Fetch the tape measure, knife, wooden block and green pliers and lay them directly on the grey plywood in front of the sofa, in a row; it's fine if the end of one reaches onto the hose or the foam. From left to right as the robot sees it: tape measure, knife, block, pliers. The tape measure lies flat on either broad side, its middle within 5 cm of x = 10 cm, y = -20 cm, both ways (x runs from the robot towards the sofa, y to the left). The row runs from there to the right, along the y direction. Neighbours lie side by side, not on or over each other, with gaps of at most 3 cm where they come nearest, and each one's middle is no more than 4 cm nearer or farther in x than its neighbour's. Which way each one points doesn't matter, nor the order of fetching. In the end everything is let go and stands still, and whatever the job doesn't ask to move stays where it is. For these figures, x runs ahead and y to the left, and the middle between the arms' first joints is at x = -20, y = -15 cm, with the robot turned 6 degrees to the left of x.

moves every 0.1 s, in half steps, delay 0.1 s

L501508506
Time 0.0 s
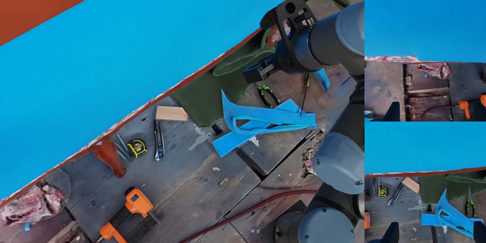C568 R538662354474589538583500556087 L384660247471588538581500559087

L505532524500500497500
L513564549498498496500
L527598574496498495500
L546620593498498496500
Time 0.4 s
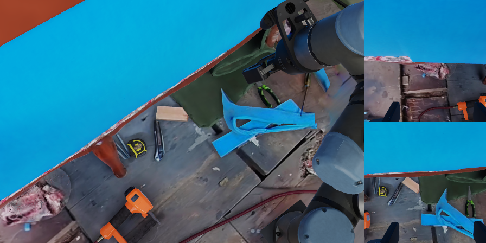C568 R538662354474589538583500556087 L386667253472588538580499560087

L569636602498498496500
L593642603500496497500
L612640591501494498500
L619628572504494501500
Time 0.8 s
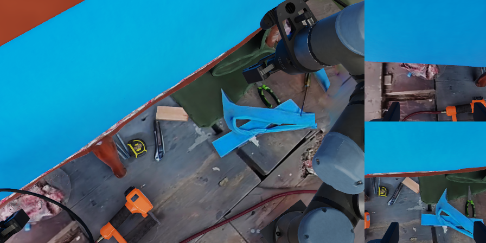C568 R538662354474589538583500556087 L399691271473589536579498561087

L614608551504496501500
L595582532
L561552518503498500500
L527524507
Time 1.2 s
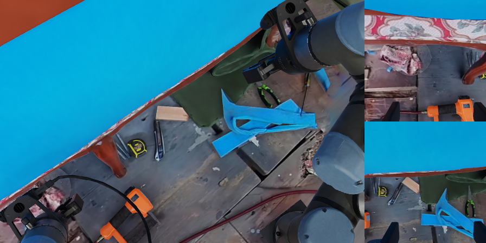C568 R538662354474589538583500556087 L418709280472588538577497563087

L506506502
hold
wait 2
L504506505
L512520521499498502500
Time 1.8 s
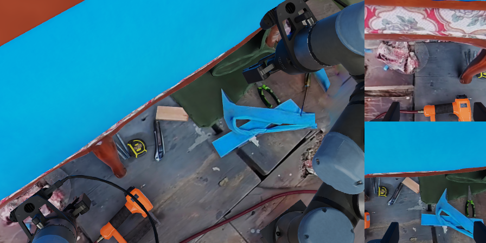C568 R538662354474589538583500556087 L420711281472588538577497564087

L528542543496496505500
L548566563495492506500
L571584576499490509500
L593596580503490512500
